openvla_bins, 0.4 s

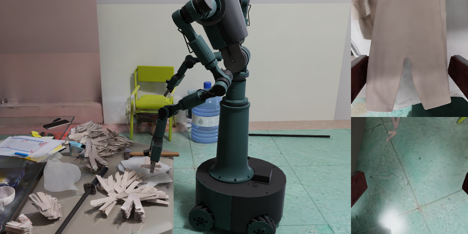R -48 -161 2620, -49 74 47, 35 -32 88, 86. L -111 237 1883, -21 92 33, -3 -34 94, 65. Base. Head 32 64. Camera 942, 0 -94 -34

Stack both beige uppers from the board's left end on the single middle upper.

128 128 128 128 128 128 255 128 124 136 130 140 131 176 128 128 128 128 128
